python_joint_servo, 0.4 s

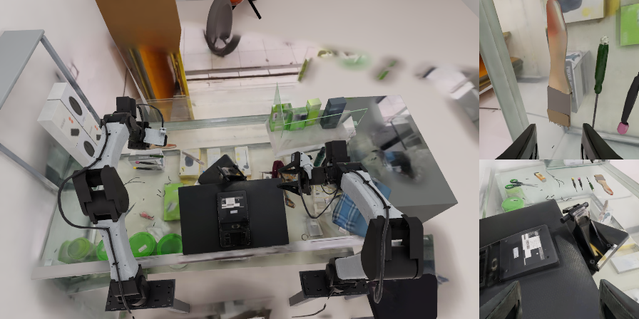R joints -1 83 54 -36 -67 -62, 293 -158 185, 18 92 -35, 98 -20 -2, 55. L joints 3 127 115 -54 4 99, 530 325 109, 41 -4 -91, -91 12 -41, 31. Camera -103 -3 937, 53 -3 -85, -6 -100 0
right.servo_j([-0.015, 1.448, 0.950, -0.633, -1.174, -1.080])
right.gripper.move(0.055)
left.servo_j([0.047, 2.223, 2.011, -0.943, 0.064, 1.733])
left.gripper.move(0.031)

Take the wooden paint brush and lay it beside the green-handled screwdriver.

right.gripper.move(0.056)
left.servo_j([0.125, 2.004, 1.865, -1.113, 0.135, 1.708])
